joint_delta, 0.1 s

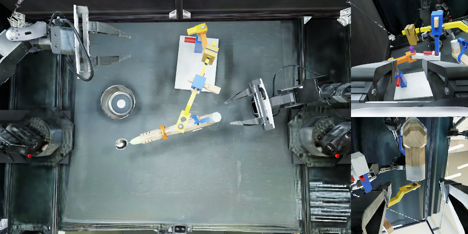R joints -50 9 70 116 85 9, 71 -153 149, -24 97 0, -97 -24 -1, 55. L joints 55 -20 33 -81 51 112, 208 121 316, 2 -96 -27, -96 5 -28, 36. Camera 1 -7 855, 8 2 -100, 0 -100 -2

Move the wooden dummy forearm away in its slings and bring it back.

R506509498502501498501 L518500519501498502501
